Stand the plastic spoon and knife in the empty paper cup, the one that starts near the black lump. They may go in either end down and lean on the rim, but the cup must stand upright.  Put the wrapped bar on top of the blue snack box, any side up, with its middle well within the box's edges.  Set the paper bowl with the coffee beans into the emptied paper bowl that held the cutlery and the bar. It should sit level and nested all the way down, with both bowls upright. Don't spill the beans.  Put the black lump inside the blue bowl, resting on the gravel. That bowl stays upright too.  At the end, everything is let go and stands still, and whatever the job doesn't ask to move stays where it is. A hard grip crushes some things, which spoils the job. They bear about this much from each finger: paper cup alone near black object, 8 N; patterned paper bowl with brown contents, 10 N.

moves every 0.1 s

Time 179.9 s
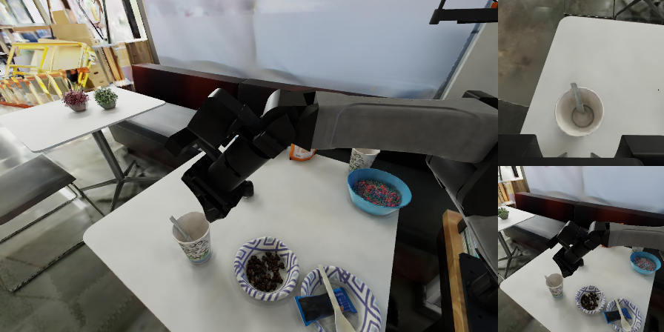C537 R479581317443580518542510590027

R575489485473539482500
R575492484474541482500
R576494481474542482500
R578501479473543481500
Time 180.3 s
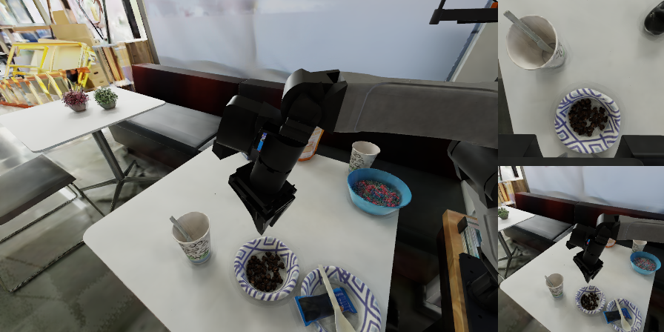C537 R506583310476596511575512565027

R578506476472543480500
R570513474473539481500
R561516473475536483500
R545517476479529487500
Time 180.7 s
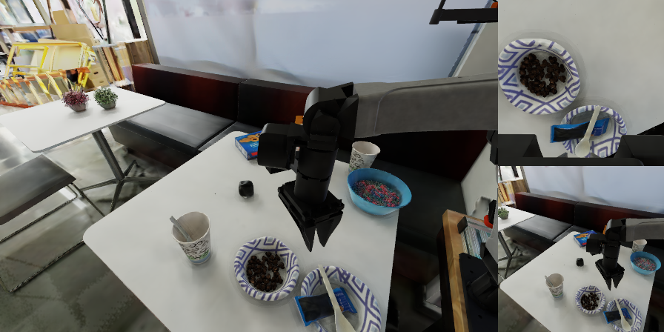C537 R527589305500600494594502534027

R534515479483524490500
R518509486489517496500
R509505491494512501500
R504498495497508503500
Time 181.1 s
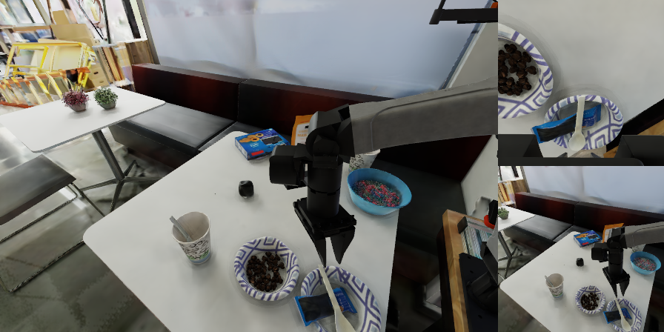C537 R534597300508598480598495517027

R505494497498506503500
R505492498499505503500
R505493499499504503500
R505493499499504502500
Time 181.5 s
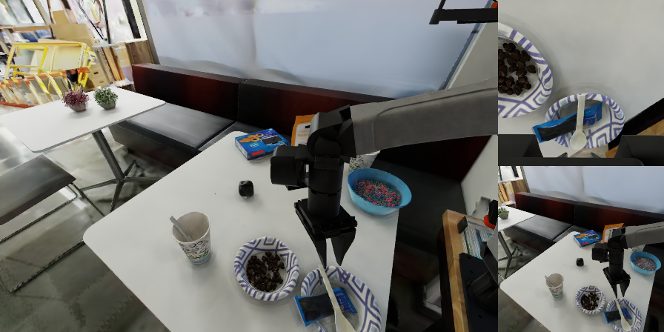C537 R534597300508598480599495516027

R505493500499504502500
R504494500499503502500
R503496499
hold
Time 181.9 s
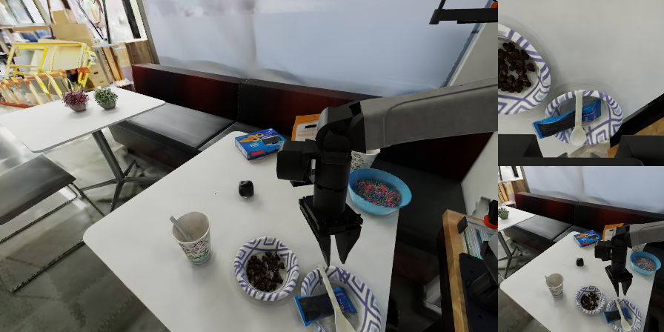C537 R535595299505598479599498513027

hold
hold
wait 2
R504504499500500498500
R508508497499500496500
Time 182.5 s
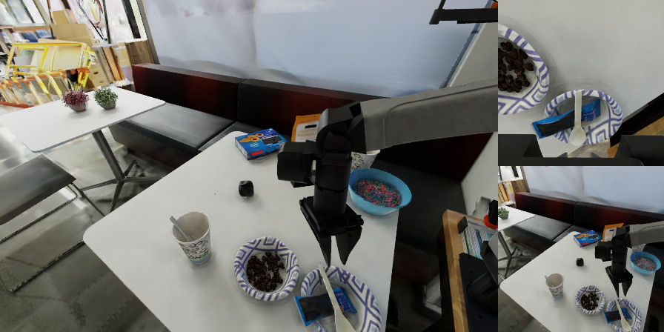C537 R535595299505597478599498512027

R505522496499500496500
R500533496
R499540495500501498500
R502543494499502496500
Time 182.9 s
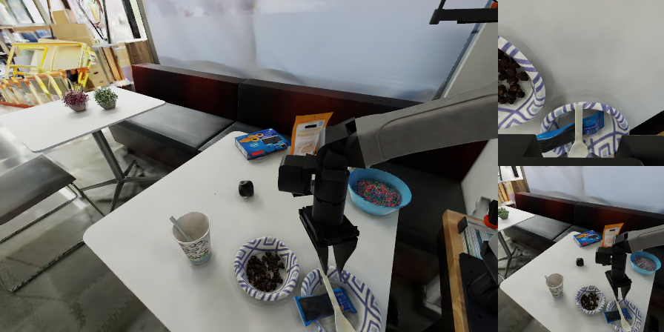C537 R535603299504598479599499511027

R503540494499502496500
R503536495499501496500
R502528496499500497500
R501522498
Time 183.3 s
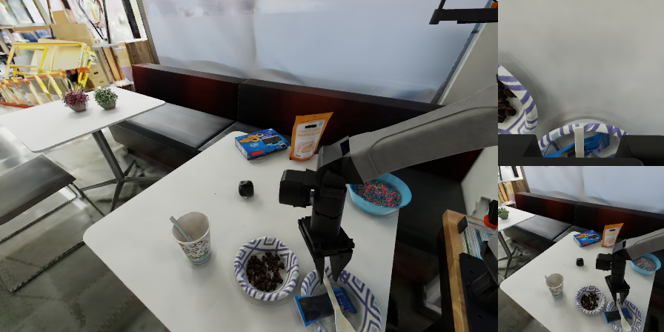C537 R535612299502598479600500509027

R502518497499500497500
R502516497499500497500
R503514497499500496500
R502511497499499496500
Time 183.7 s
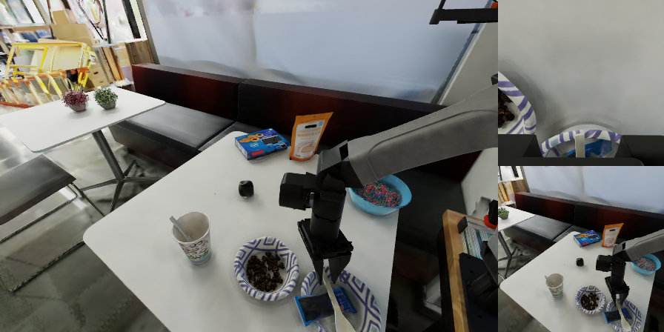C537 R535614299501598480600501508027

R502511497499499496500
R502511497499499496500
R502511497499499496493
R502511497499499496493
R502508498499499497487
R500503498500499499489
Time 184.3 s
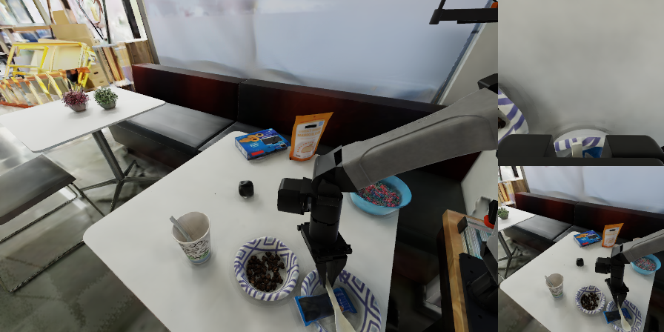C537 R536617299504598479600498508011

R499500499500499500492
R499500500500500500494
R499500500500500500495
R499500500500500500495
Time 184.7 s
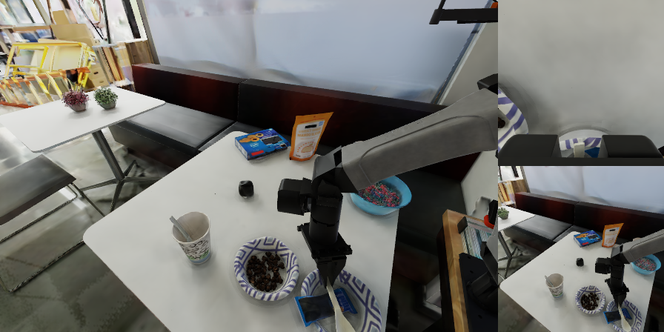C537 R536617298504598478600498509009

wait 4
R492491503501500504492
R485482505503500508492
R487471504503500507492
R491462503502500505492
R490450504505497508492
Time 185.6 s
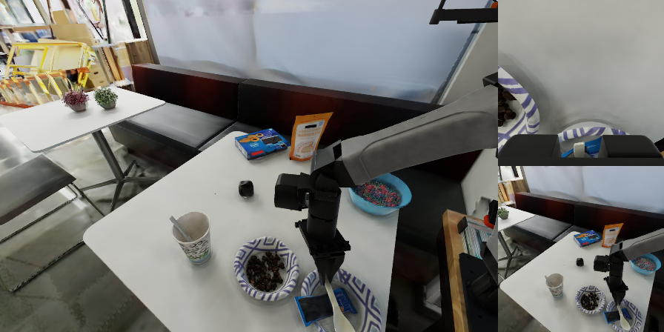C537 R534612298504598479600498509009

R484441507508495512492
R476434510514489518492
R473433514518485520492
R471436517524479523492
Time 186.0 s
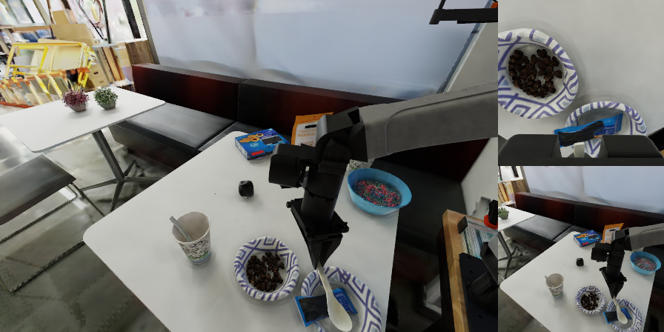C537 R527598299494599486598508517009

R469438520528475524492
R469440523531473525492
R467441526533471526492
R470447527533471525492
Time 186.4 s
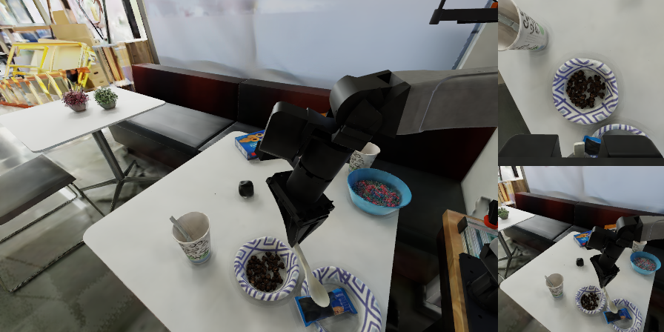C537 R515583303471595506586524545009

R473452526534471523492
R473455526534471523492
R474456525535471522492
R477465525534471520492
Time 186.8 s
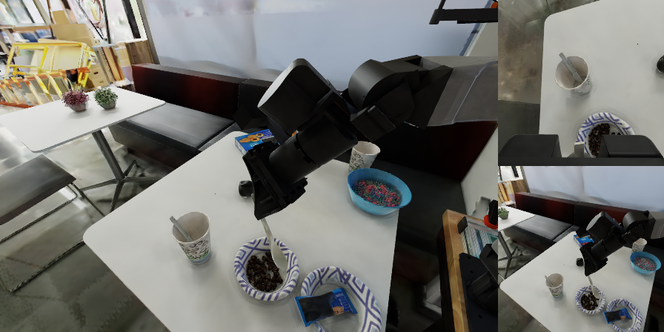C537 R497569310435573521556527579009

R479476525534472516492
R482485520530475512492
R485489516526477509492
R491488512520481507492
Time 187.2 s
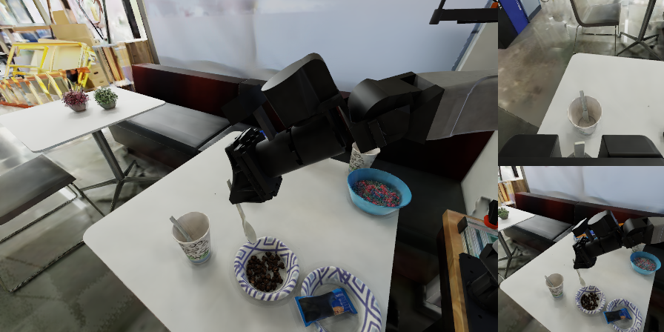C537 R486564314418554520530510595009

R495488511516485506492
R502495509511491503492
R506499507507495501492
R508500506504498499492
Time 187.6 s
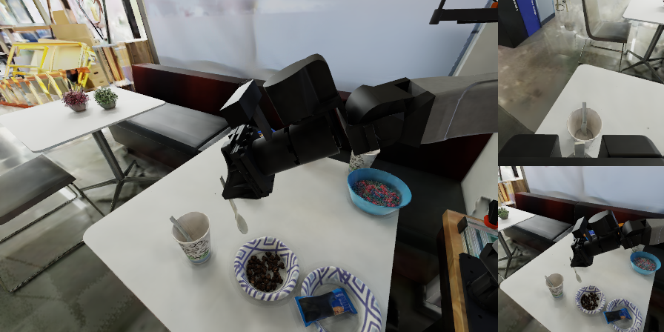C537 R484563315414549517521502598009

R508496506
R508495506
R508495506
R507495505
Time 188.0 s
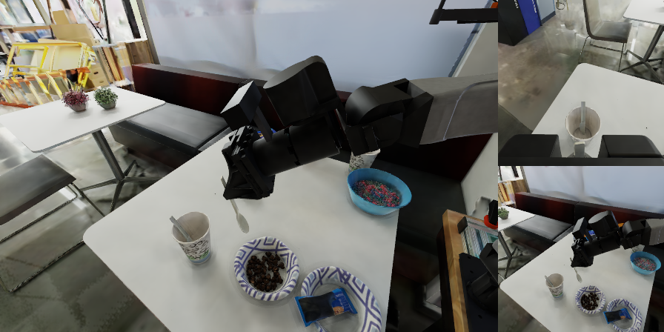C537 R485564316415550517520500598009

R506494504
R505492501
R503494500
R502498500
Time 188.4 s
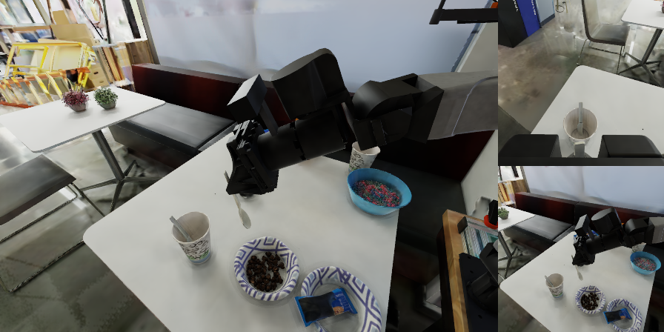C537 R486561317414548518520500598009

R500502500
R500503500
R500503500
R499502500
R499502500
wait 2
R493505501
R486509502
R467508506500500503492
